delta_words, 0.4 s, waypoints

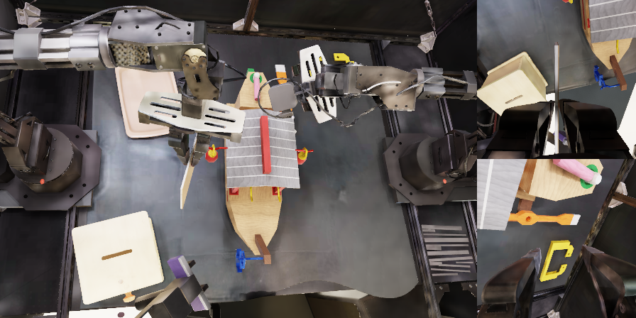R 259 670 410, -11 89 44, -39 -45 81, 46. L 18 558 185, 4 95 -30, 98 -10 -17, 3. Camera 861, 17 93 32, 98 -18 0

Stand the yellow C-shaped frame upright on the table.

R right 20 down 27 away 57 tipnear 9 cw 27 tipleft 2 open 1 L left 7 up 22 away 11 tipaway 6 ccw 26 tipleft 8 close 3
